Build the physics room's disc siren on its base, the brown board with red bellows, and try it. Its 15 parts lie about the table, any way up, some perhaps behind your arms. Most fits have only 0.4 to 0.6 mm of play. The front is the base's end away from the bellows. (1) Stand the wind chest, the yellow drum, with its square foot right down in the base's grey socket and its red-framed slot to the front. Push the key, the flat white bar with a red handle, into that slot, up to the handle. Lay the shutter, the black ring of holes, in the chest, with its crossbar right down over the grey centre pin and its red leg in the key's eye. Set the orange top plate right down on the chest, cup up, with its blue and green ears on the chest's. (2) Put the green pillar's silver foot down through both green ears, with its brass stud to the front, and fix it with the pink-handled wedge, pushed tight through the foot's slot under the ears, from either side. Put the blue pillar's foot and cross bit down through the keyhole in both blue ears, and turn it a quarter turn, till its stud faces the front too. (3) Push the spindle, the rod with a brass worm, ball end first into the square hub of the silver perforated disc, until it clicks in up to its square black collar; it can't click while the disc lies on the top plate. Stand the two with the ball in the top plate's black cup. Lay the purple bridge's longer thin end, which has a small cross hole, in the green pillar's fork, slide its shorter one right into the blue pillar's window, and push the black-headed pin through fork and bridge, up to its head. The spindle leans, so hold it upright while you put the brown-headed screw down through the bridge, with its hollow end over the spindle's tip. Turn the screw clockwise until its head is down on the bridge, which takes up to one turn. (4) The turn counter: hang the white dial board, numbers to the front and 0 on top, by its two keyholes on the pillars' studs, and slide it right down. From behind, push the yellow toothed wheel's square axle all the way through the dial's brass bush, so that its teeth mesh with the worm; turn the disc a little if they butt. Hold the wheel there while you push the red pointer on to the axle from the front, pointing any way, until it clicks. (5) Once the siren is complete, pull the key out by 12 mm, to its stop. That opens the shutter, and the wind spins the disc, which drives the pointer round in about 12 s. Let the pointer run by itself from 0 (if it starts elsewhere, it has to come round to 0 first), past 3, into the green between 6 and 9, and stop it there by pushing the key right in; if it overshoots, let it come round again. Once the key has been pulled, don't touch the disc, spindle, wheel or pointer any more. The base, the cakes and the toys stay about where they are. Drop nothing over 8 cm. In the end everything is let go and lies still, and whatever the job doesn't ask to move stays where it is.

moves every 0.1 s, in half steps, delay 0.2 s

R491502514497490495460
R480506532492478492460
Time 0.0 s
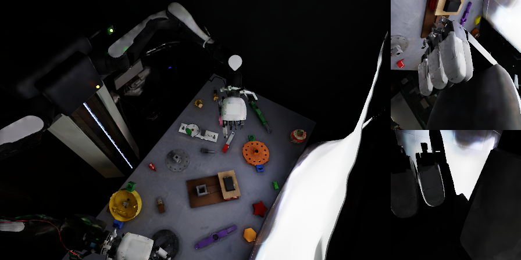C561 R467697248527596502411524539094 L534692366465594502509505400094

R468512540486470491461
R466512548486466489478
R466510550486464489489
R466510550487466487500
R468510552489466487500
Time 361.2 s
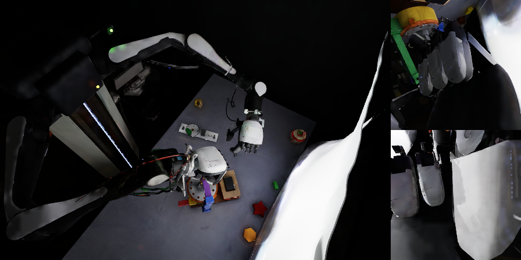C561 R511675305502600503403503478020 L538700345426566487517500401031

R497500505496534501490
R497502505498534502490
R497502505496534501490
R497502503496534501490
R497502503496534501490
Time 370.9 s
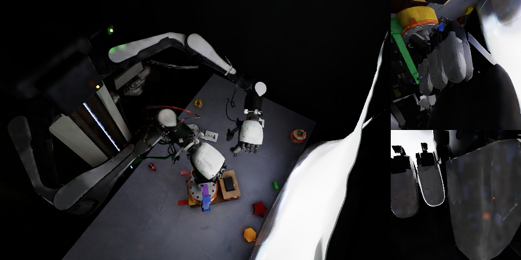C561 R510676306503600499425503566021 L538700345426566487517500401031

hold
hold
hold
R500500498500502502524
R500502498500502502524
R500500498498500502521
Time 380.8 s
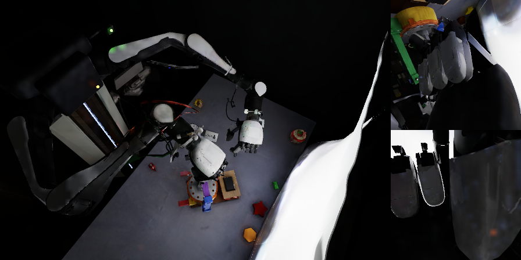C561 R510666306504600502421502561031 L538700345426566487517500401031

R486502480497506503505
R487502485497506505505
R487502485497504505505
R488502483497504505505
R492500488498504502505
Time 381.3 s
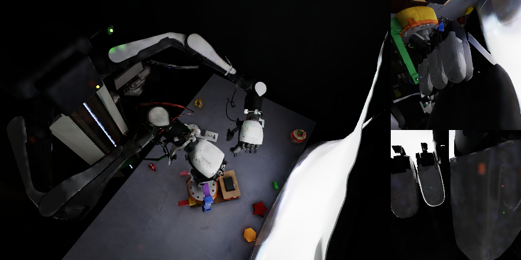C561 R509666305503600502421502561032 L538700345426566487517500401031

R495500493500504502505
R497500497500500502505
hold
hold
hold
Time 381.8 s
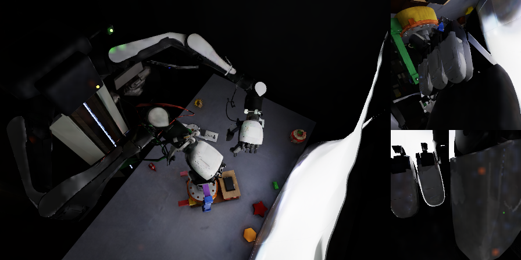C561 R508666303502600501421501562032 L538700345426566487517500401031

hold
R500514500500504498500
R500526500501508496500
R498534502501508496500
R495526503
R498518502
R500516500
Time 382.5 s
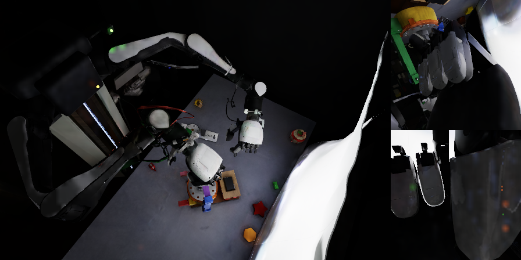C561 R508671304505600502424503565032 L538700345426566487517500401031

R500518500
R498520502
R500518502
R500516500
R500512500
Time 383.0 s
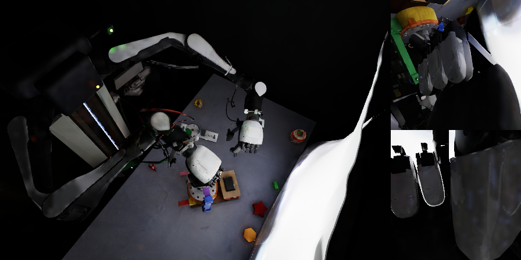C561 R508674303506600502425503566032 L538700345426566487517500401032

R498506500
R500502500500500500465
R500502500500500500465
R500502502500500500478
R500502502500500500483
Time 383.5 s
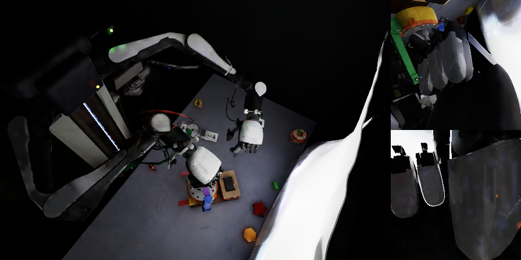C561 R508675303505600501425503566021 L538700345426566487517500401032

R500502502500500500483
R500502500500500500483
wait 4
R500502502500514502490
R498502502500528502490
R499502506500534502490
R498502508500536500490
R498502508502528500490
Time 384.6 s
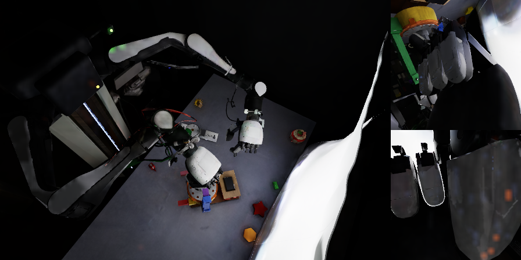C561 R508675303506600501435503576020 L538700345426566487517500401032

R500502508505520503487
R503498505504512501500
R503496503
R502496502
R502496502
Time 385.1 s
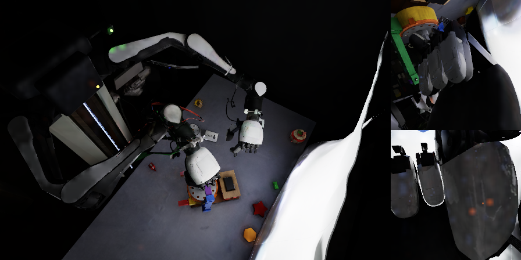C561 R507676304505600502448501586000 L538700345426566487517500401032

R503496503
R502496502
R502496502
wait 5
R500482500500486500539
R500464500500474500539
R500452498500466498533
R499454494498464498520
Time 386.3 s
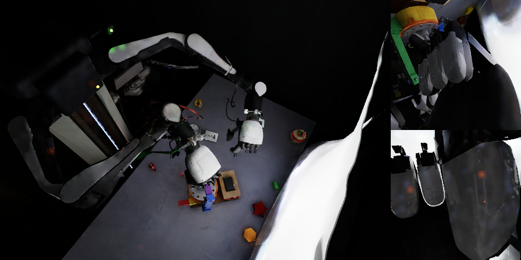C561 R508671305504600502439501579021 L538700345426566487517500401032

R495464493498462498512
R494470490500462498508
R492478490500462500507
R494484488500464498506
R496490491500464498505
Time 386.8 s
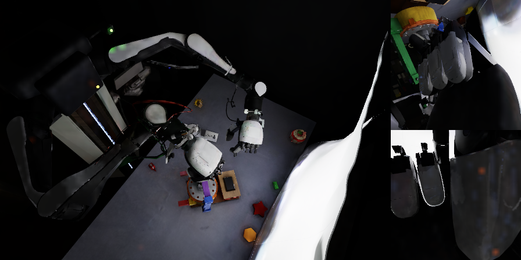C561 R507663305504600502417502556031 L538700345426566487517500401032

R494496490500464498505
R498498489500464498505
R498500489500464498505
R502500490500464498505
R504500491500464498505
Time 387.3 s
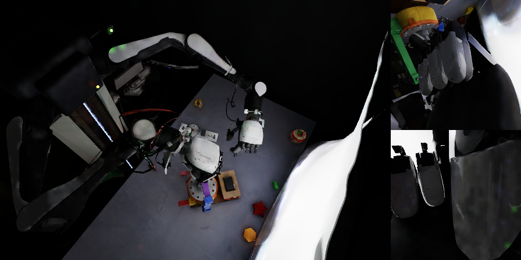C561 R507661305504600502403503525032 L538700345426566487517500401032

R508500492500466498505
R509500490500466498505
R509502490500466498505
R507504489500468498505
R505510489500468498500
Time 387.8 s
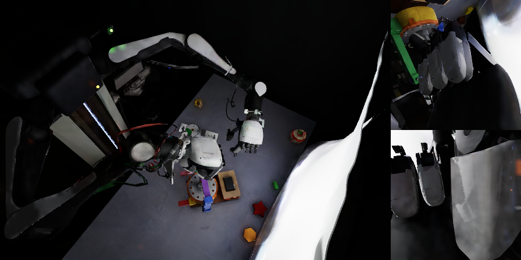C561 R508661306504600501401504487032 L538700345426566487517500401032

R503514488502468498500
R499520487502472500500
R498522483500478500500
R497520485500482502500
R494520488500482502500
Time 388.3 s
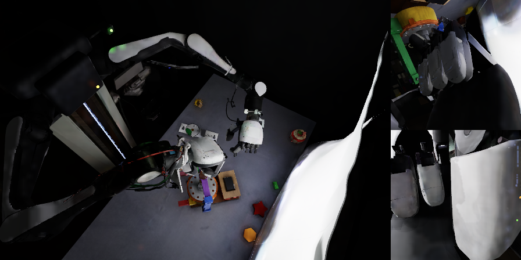C561 R508663306506600502409506459032 L538700345426566487517500401032

R494520488500482502500
R494520488500486502500
R497516487499494504500
R496510491
R497506493
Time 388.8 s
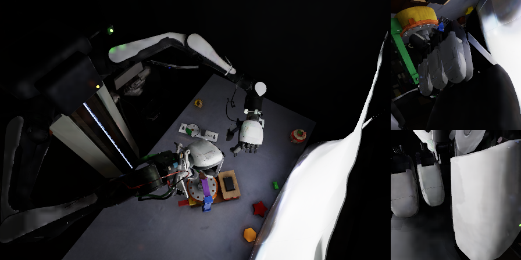C561 R508666305506600502415507448032 L538700345426566487517500401032

R497506495
R497506495
R497506495
R498504498
hold
hold
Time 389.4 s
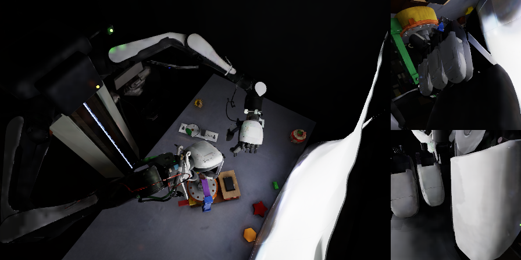C561 R507666304505600502415506448032 L538700345426566487517500401032

hold
R502510500500514500500
R502520502498526500500
R501524506497516497500
R499522514
R500518508
R501512504
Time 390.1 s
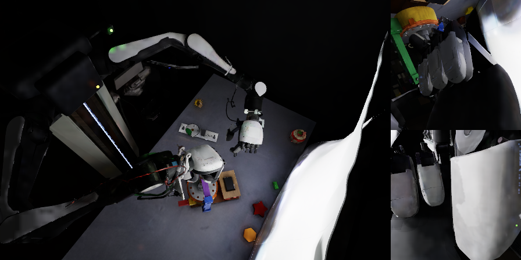C561 R508671304506600501409505459032 L538700345426566487517500401032

R500514502
R498518502
R496520501
R492522500
R490526500
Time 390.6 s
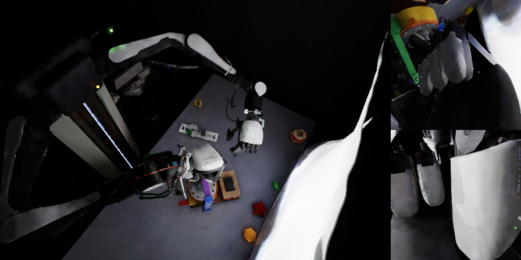C561 R510671305509600501409509459032 L538700345426566487517500401032

R490524500499500506500
R488524499498500508500
R486524497496498507465
R486524497496498507465
R488520497498500508478
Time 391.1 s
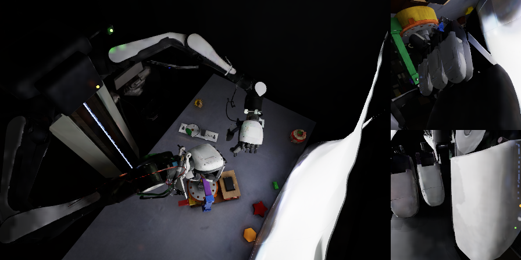C561 R510672305510599502409510459025 L538700345426566487517500401032

R487518503500500508495
R488514506501498506500
R488512508501498506500
R490512506501498506500
R490512506501498506500
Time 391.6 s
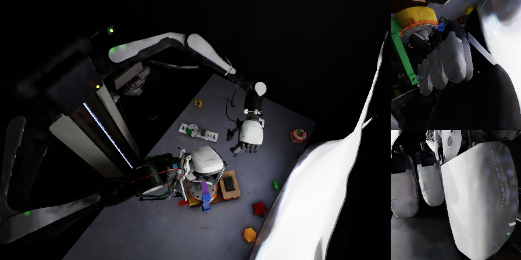C561 R510673303509600500409509460000 L538700345426566487517500401032

R490510506
R493510505
R493510505
R493510505
R493510505
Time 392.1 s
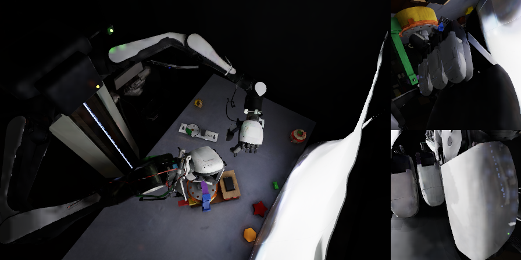C561 R510673303509600501409509460000 L538700345426566487517500401032

R493510505
R493510505
R493510505
R493510505
R492510506
R493510505
R493510505
R493510505499498504539
R493510505499498504539
R493508505499498504533
R501494504500500498520
R510482502501500494512
R510482500502500492509
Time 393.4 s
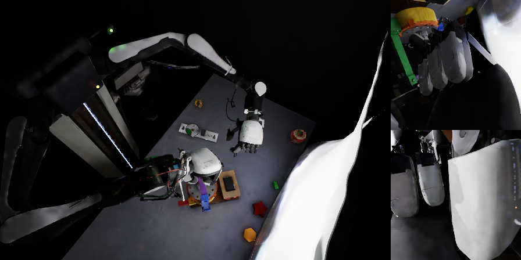C561 R507677304503600500409503459028 L538700345426566487517500401032

R510486500501502494507
R509488498501502496506
R507492495499500496505
R506496493498502498505
R501480494498502498505
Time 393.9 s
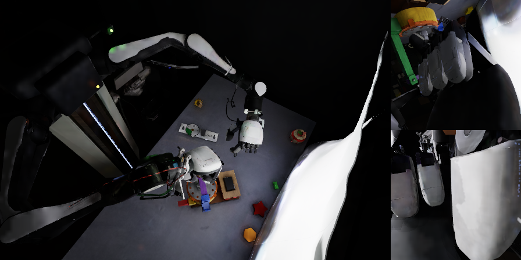C561 R507676305505600501409505458032 L538700345426566487517500401032

R499462496498500500505
R500452498
R500454498
R500476498
R500490498
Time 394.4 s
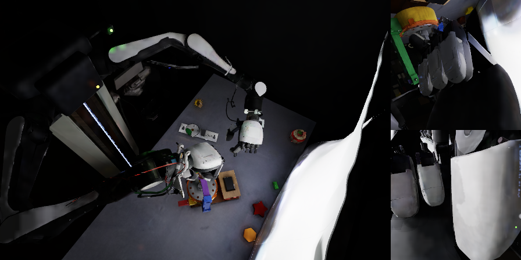C561 R507668305505600500409505458032 L538700345426566487517500401032

hold
hold
hold
hold
hold
R500502498
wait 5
R500514500500494500500
R500524500498488502500
R500528500498488502500
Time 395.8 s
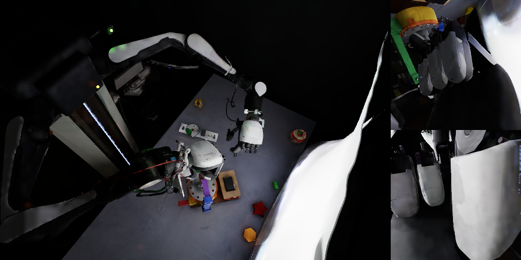C561 R508667305506600500410505456032 L538700345426566487517500401032

R500516498500494502500
R500512500
R502512498
R502516500
R500514500
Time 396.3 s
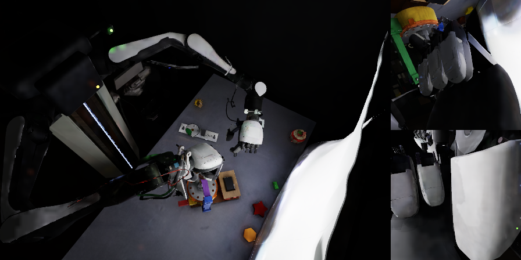C561 R508671305505600500412504452032 L538700345426566487517500401032

R498516500
R498518500
R498514498
R498508498
R500500498500500500465
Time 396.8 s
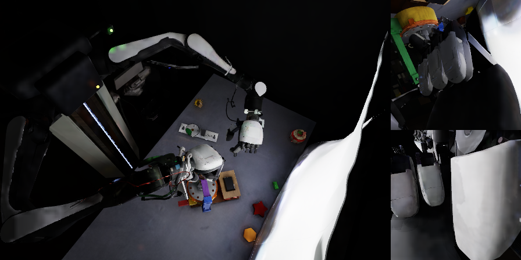C561 R508675305505600500412504452032 L538700345426566487517500401032

R500500500500500500465
R498500498500500500477
R500500500500500500477
R500500498500500500477
hold
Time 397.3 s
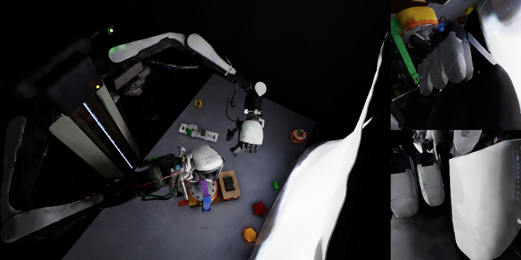C561 R508675305504600500412504453027 L538700345426566487517500401032

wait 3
R500500500500512500490
R500500502500524500490
R499500504498528498490
R497500503497528497490
R497502503496528499490
R497502503496528499490
R499502504496526499490
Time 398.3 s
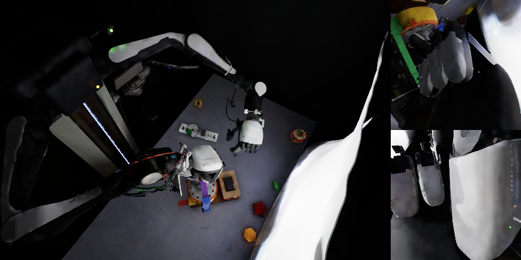C561 R508675305504600500403504476026 L538700345426566487517500401032

R497502503496526501490
R497502503496514501480
R497502503496502501481
R498502502498500502482
R498502502498500502482
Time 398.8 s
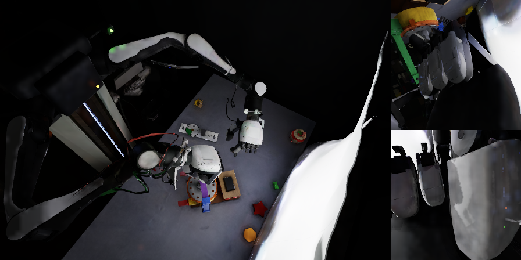C561 R508675306504600499400504493022 L538700345426566487517500401032

hold
hold
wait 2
R498502500500500500521
R500502500500500500521
R500500498500500500517
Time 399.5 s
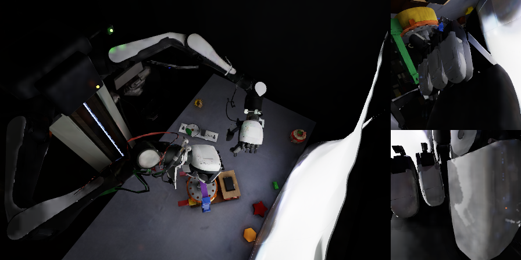C561 R508675306504600498400504493022 L538700345426566487517500401032

R500500500502500500510
R502498502502500498508
R502498502500500498506
R502498500500500500506
R500500500500500500505
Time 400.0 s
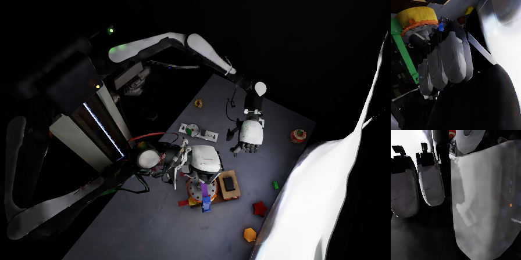C561 R508675305504600497400504493032 L538700345426566487517500401032

R500480502502500500505
R500460500502500498505
R502450500501500496505
R504450499501500496505
R500472500502502500505
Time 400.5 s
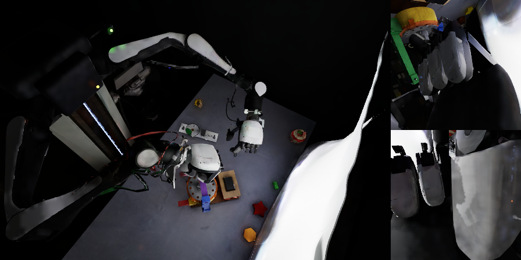C561 R507669306504600498400504493032 L538700345426566487517500401032

R502488500500502500505
R502498500500500500505
hold
hold
R489498502511512498466 L491510512505488497506
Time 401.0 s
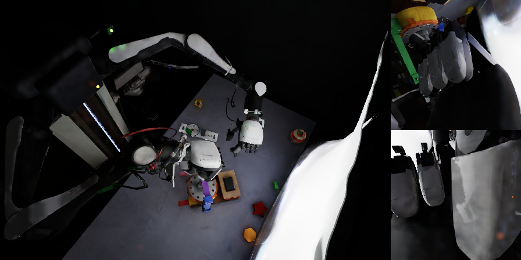C561 R507666305504600499400504494032 L538700345426566487517500401032

R478498505519522496466 L482520527507476495506
R466500505522526495477 L471524547512466494505
R462504504524528495500 L470522559513460495505
R460510505526528496500 L469518563513456495500
R458516505523526497500 L469518563513456497500
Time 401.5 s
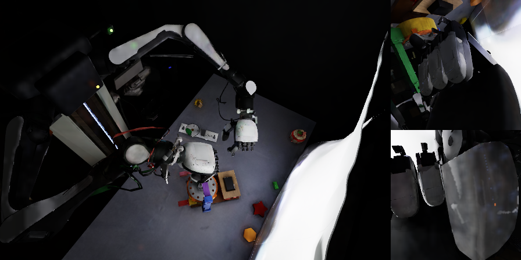C561 R503666307509598515401507513000 L534706350432570477535503406033

R457526507523526497500 L466518558513458499500
R457530509523528497500 L468518552513460499500
R457538511525528498500 L465518547510462500500
R456544512525526498500 L463518543508462500500
R457550511523526499500 L463522543508460500500
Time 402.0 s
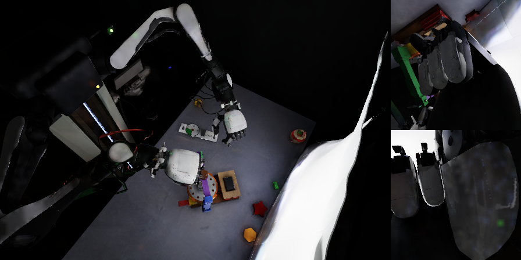C561 R495670309520592535408505539000 L528712362447577464563508423034

R459554509523526499500 L460522542508460500500
R463558510523526499500 L457524544508460500500
R465562510525528500500 L458526542508458500500
R467566509524528501500 L458528542508458500500
R470568507522526501500 L454528539506458499500
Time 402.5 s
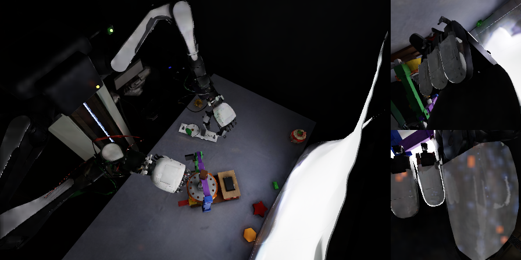C561 R488682312534580549421496561000 L522718373464583457585510448034

R474570506522526501500 L459526534507464497500
R475574509524526501500 L461526528506470499500
R478578514524526501500 L470518514502482502500
R480582514524526501500 L481510504499494504500
R487554511512514501500 L492504500
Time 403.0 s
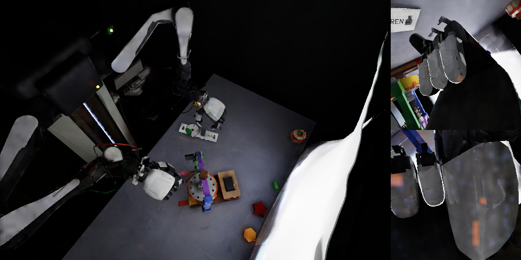C561 R483700314550565556440479577000 L515723381480587454596509474034

R487554511512514503500 L496502499
R491560514519522498500
R487558511514516501500
R486562517514514503500
R494556517517518498500
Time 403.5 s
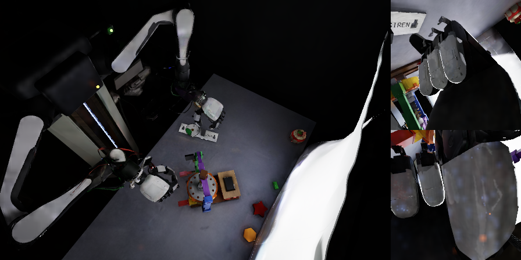C561 R480713316560557556453468582000 L515723381479587454596510474034

R490562516514516501500
R492556519512512503500
R498542516510510500500
R501532513508508500500
R502528511506506499500
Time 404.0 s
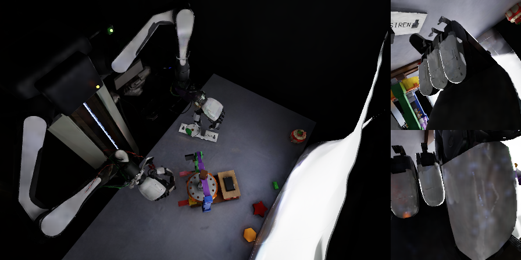C561 R479724319567550554463459583000 L514723381479586454596510474034

R502520509504506499500
R505512505
R509506504
R514502503
R516500504
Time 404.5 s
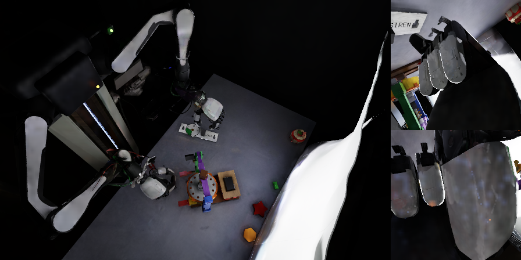C561 R479728320569549553466457584000 L514723381479586454596510474034

R517498506
R511500505
R505500503
hold
hold
